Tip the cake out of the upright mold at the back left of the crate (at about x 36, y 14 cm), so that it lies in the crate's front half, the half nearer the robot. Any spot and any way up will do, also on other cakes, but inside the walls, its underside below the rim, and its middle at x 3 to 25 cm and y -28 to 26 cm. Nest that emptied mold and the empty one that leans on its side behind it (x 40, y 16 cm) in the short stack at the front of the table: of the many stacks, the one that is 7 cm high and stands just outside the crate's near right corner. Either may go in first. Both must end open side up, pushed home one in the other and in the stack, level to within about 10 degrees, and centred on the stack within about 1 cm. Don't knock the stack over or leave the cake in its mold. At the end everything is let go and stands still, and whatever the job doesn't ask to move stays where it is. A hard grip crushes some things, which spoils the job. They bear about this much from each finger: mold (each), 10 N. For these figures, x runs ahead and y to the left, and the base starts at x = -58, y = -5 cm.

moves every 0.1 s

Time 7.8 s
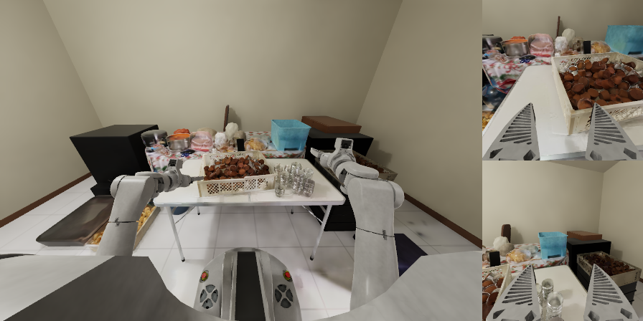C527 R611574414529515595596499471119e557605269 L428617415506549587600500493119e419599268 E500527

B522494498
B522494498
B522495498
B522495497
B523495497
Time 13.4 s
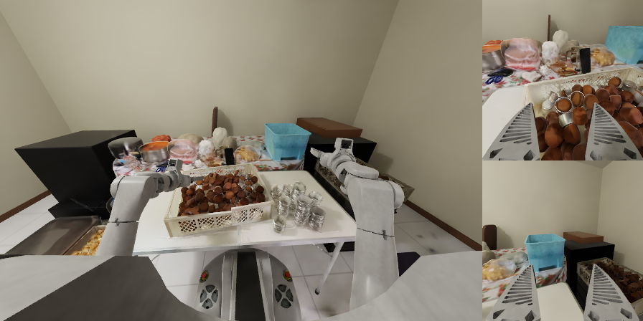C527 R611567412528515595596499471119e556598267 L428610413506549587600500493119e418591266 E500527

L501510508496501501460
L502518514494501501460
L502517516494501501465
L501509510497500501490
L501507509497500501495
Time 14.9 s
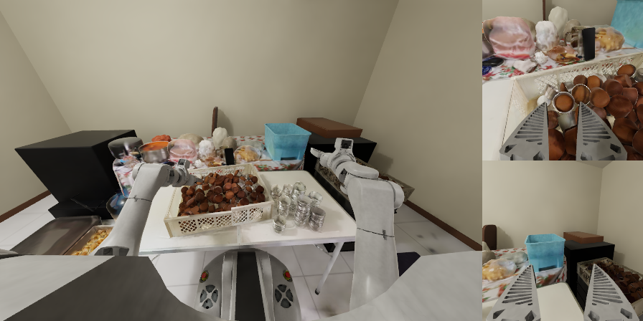C527 R611567412528515595596499471119e556598267 L429622422506562578600502491064e416585281 E500527

hold
hold
hold
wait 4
L501507506498500500500
L502513511497499500500
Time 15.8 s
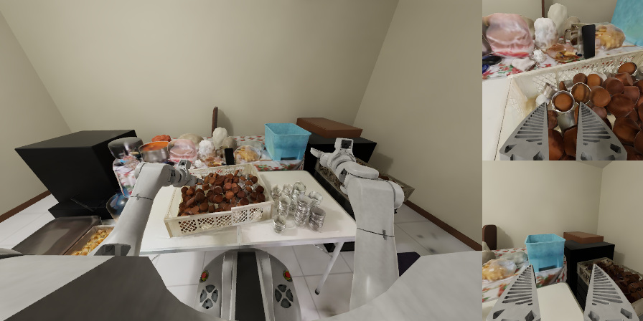C527 R611567412528515595596499471119e556598267 L429625424506564577600502491064e416584282 E500527

L501510511
L501506511499500500500
L500506510
L500503509499500500500
L500503507
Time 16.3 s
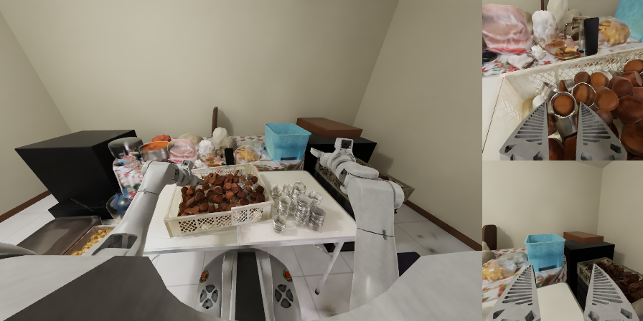C527 R611567412528515595596499471119e556598267 L430629428506566575600502491064e417582287 E500527

L501503506
L501503504
L502504504
L502504505
L502504505
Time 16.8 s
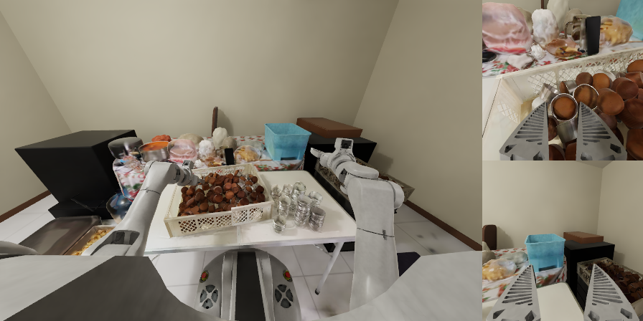C527 R611567412528515595596499471119e556598267 L429630430505566575600502491064e418581289 E500527

L502503503
L502501501
L503501500
L503501500
L502500500e496499499
L502500500e496499499
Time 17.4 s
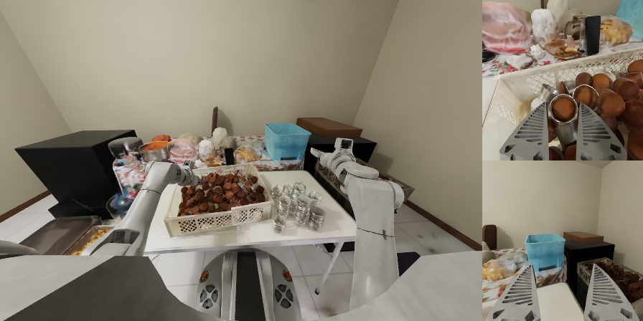C527 R611567412528515595596499471119e556598267 L430630431506566575600502491064e417580289 E500527

hold
hold
hold
L500501500500500500495
L500501500500500500495
L500500500500500500495
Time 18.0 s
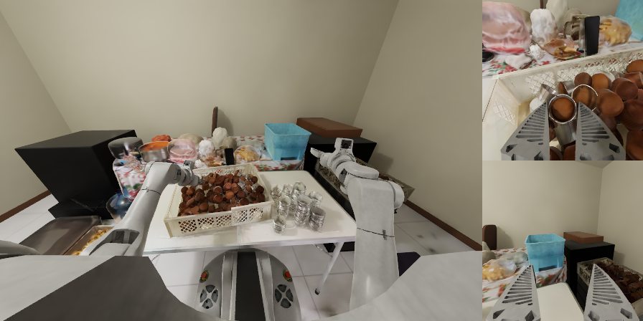C527 R611567412528515595596499471119e556598267 L430631431506565575600501491059e417580289 E500527

L499500500500499500495
L499500499500499500495
hold
hold
hold
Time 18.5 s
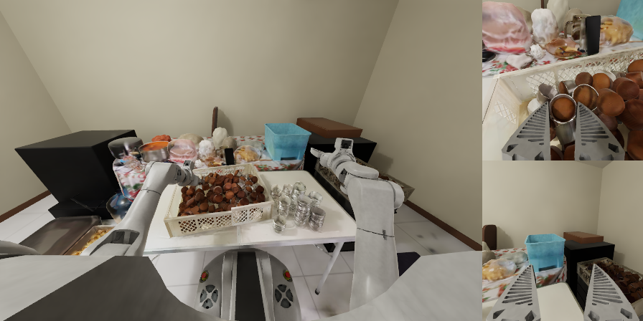C527 R611567412528515595596499471119e556598267 L430631431505566575600502491055e417580289 E500527

L500500500500500500495
L500500500500500500495
L500500500500500500495
L500500500500500500509
hold
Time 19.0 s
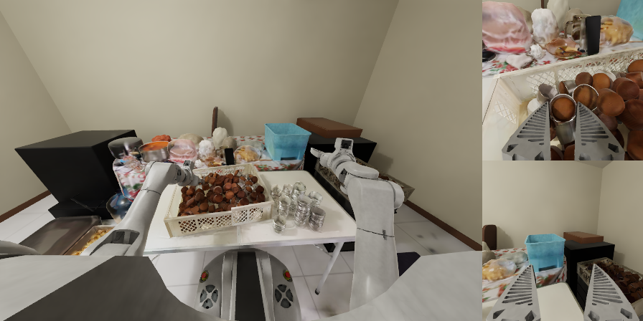C527 R611567412528515595596499471119e556598267 L430631431505566575600502491055e417580289 E500527

hold
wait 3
L501486498502500500500
L501471496503500500500
L504463489505501500500
L505461483507501500500
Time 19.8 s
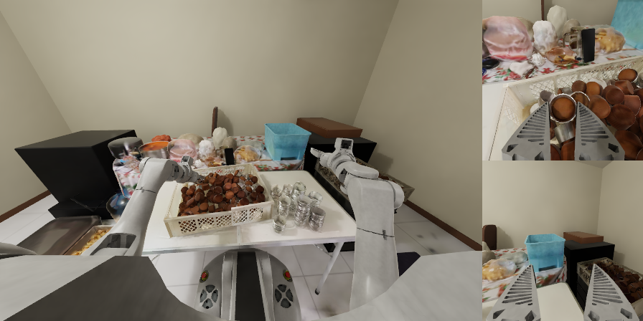C527 R611567412528515595596499471119e556598267 L432620427506562579600502491055e416582286 E500527

L508471475506503503500
L511479472506505505500
L508488479504504504500
L510495477503507507500
L514497472503510511500
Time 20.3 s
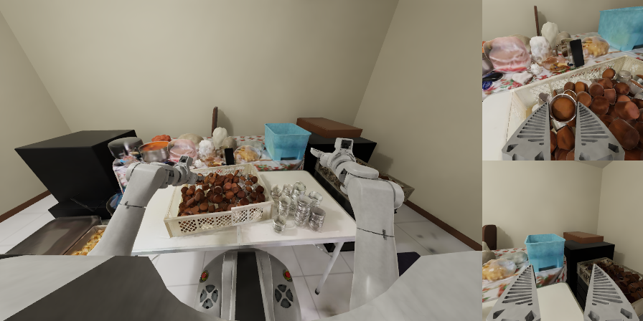C527 R611567412528515595596499471119e556598267 L437612415509556582598511482055e412585274 E500527

L517499467503513514500
L515499466504513514500e468485470
L514499466504513514500e468482470
L515500466504512515500
L517500466504513515500
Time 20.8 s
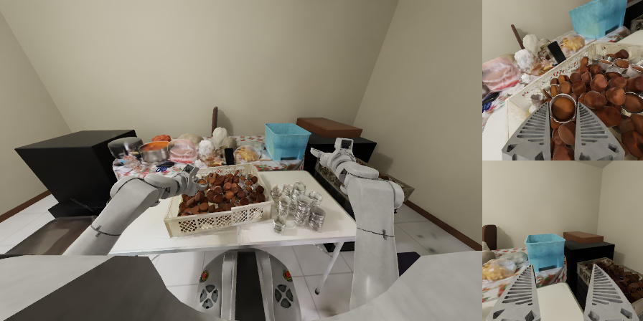C527 R611567412528515595596499471119e556598267 L445610399514553583586535463055e399579260 E500527

L518500466503513514500
L516500469503512513500
L515500474503511511500
L513501478502509509500e483478489
L507501487501505505500
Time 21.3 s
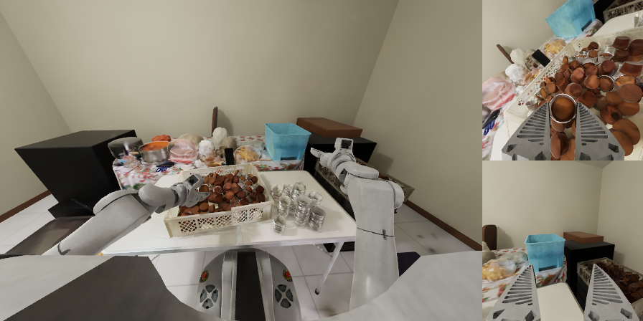C527 R611567412528515595596499471119e556598267 L452610387518553583572551452055e390570252 E500527

L505499490501504505500
L506498490502505505500
L506497491502505505500
L504498493501503504500
L504496495502503503500
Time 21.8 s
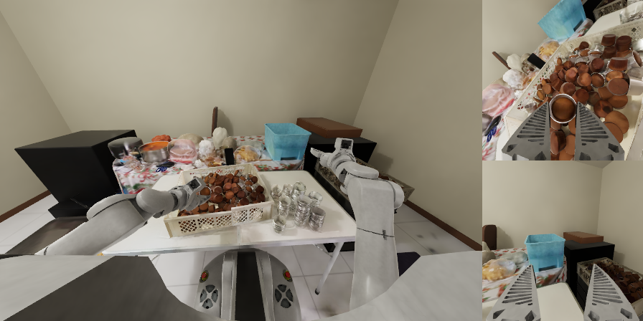C527 R611567412528515595596499471119e556598267 L454610382520553582564556448055e387565250 E500527

L504498494501503503500
L503498495501503503500
L502497496502502503500
L503498496502502502500
L503497498
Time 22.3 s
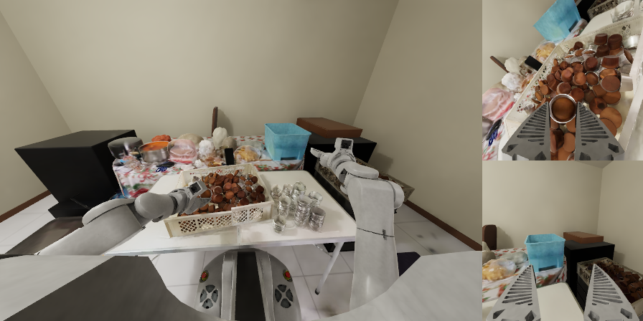C527 R611567412528515595596499471119e556598267 L456611379521553582560559446055e386562249 E500527

L501497501
L500496502
L499496502
L500496502
L500496503
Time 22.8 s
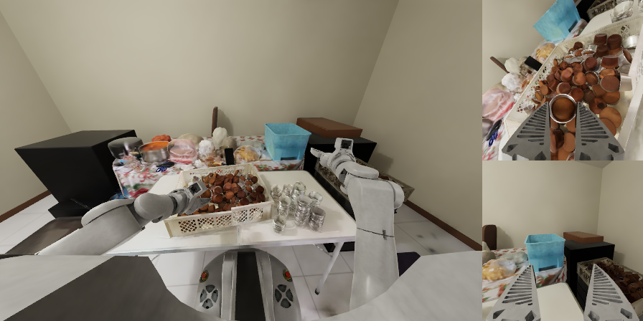C527 R611567412528515595596499471119e556598267 L456610379521553582560559446055e386562249 E500527

L500497502
hold
hold
hold
L500500500504513519500
L500500500509525538500
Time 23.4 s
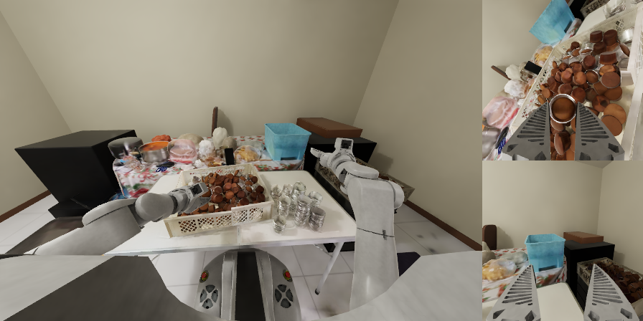C527 R611567412528515595596499471119e556598267 L456609380522552583543571444055e383555252 E500527

L499501499511531547500
L498499500511532548500
L497496502512532549500e500460519
L496492505513531548500e500484501
L496502500512532550500
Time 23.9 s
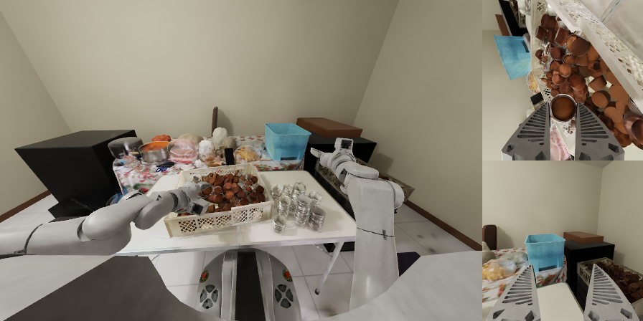C527 R611567412528515595596499471119e556598267 L458605381523551583451580464055e380531263 E500527

L496512494510533553500
L494520490508532553500
L495519490508530549500
L496522492505518530500e499515492
L496524495502507513500e499527490
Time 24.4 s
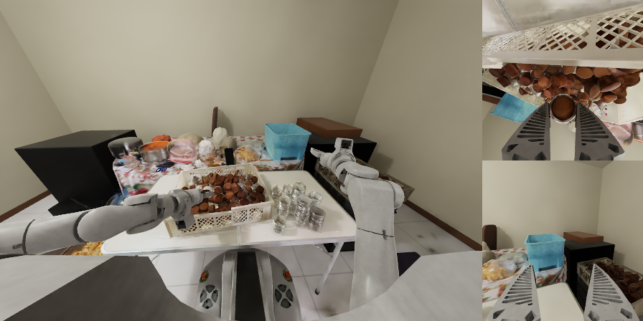C527 R611567412528515595596499471119e556598267 L458611379522555581403524510055e379531259 E500527

L498516499502502505500
L499508501502501503500
L499506502503502502500e501522488
L499506502504502502500e501526484
L499512497502501502500
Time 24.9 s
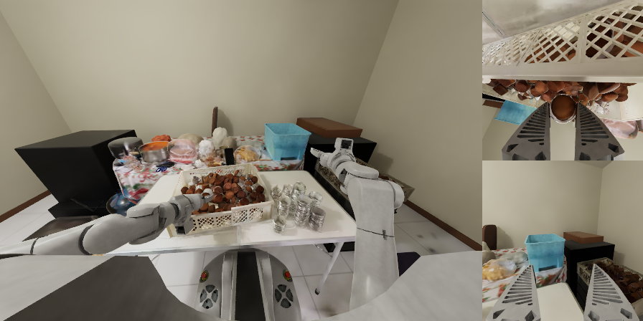C527 R611567412528515595596499471119e556598267 L458615379521551583403516515055e380542255 E500527

L500510498502501502500
L499508499503501502500e503520488
L499505500e503521486
L499506499507502502500
L499502501515504505500
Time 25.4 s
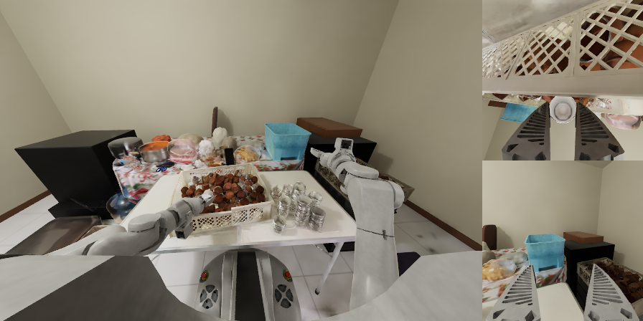C527 R611567412528515595596499471119e556598267 L458617379522543587403508521055e381549250 E500527

L499506497509502502500e505516487
L499504498e503509492
hold
hold
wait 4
L499490500495498496500
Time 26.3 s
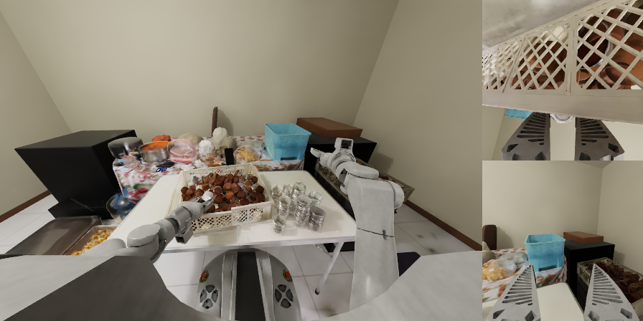C527 R611567412528515595596499471119e556598267 L458618379523540589403509521055e382553247 E500527

L499480499491497492500
L502476497489497490500
L503481495487497490500e497491496
L503489497487488475500e506521484
L502496499487477459500
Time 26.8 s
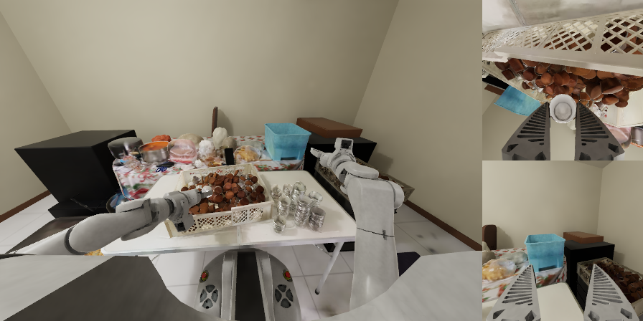C527 R611567412528515595596499471119e556598267 L458609378525550583409542503055e382551244 E500527

L499498501487471452500
L499499501487471451500
L500498501487472451500
L500498501486472451500
L501499501486471451500
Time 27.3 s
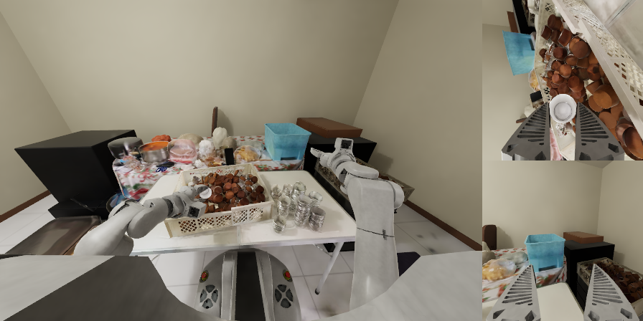C527 R611567412528515595596499471119e556598267 L456609379526548584481587455055e397576232 E500527

L502498501487471451500
L502498501487472451500
L502498500486472451500e559536498
L517493494488485468500
L531487488491499485500
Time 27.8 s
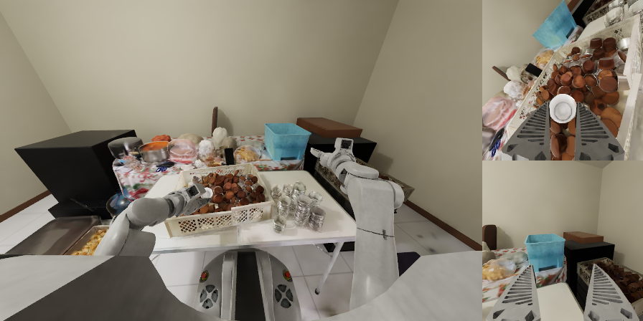C527 R611567412528515595596499471119e556598267 L459608377527550582556562445055e419593231 E500527

L533484486492505494500
L532487486492506495500e484496530
L534488486492506495500e478492533
L533492485492506495500
L532492485492506495500
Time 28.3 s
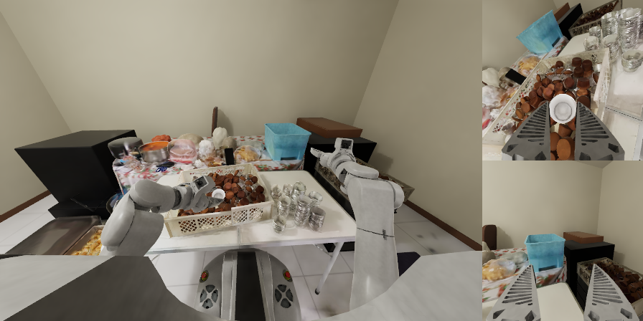C527 R611567412528515595596499471119e556598267 L475604370540558571555547431055e414591245 E500527

L534494484492506495500e481488536
L533494485492506495500e478484538
L530496486492506496500
L533497485491507495500
L533498484491506494500
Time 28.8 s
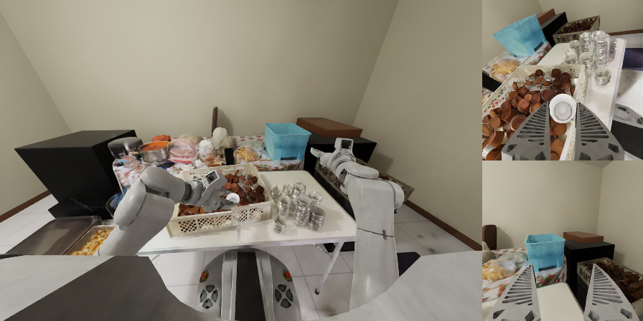C527 R611567412528515595596499471119e556598267 L491603362552564557551530419055e409587261 E500527

L532502485492506495500e494489526
L534506483491506495500e494489523
L526508487492504496500
L527511487493505496500
L531515485493505495500e506501507
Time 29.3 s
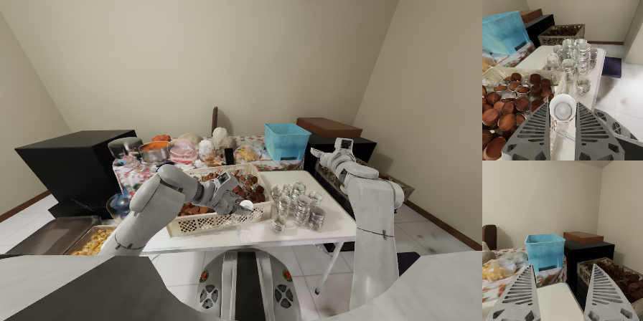C527 R611567412528515595596499471119e556598267 L505607356561566544546516413055e410585269 E500527

L530515484493505496500e503500507
L515509492496503498500
L512508493496502498500
L514509492496502498500
L515510490496503498500e500500502
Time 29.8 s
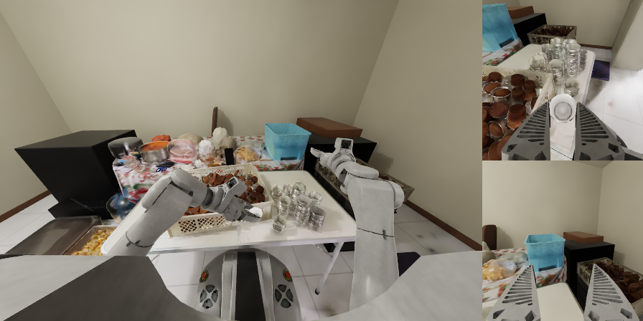C527 R611567412528515595596499471119e556598267 L515613351567566534542505409055e412586271 E500527

L513508493497503498500e498498502
L508507496
L507506495498501499500
L508505494
L508504494498502499500
